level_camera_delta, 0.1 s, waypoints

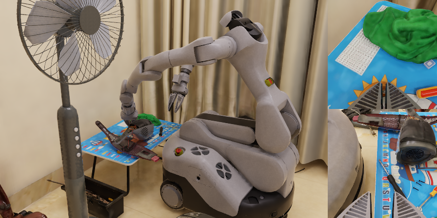R 54 732 1994, -31 79 -53, -86 0 51, 34. L -205 850 2019, 1 82 57, 100 0 -1, 5. Camera 875, 0 34 94, 100 0 0

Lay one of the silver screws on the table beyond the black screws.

R500500500500500500501 L501500501500500500517
